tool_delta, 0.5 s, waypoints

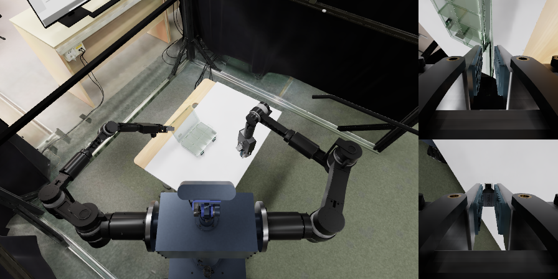R 189 1269 632, 0 100 0, -49 0 87, 12. L -216 1229 778, 70 61 37, -70 47 53, 13. Camera 1366, 0 87 50, 100 0 0

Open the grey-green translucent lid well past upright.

R500500500500500500494 L498503501502501501495
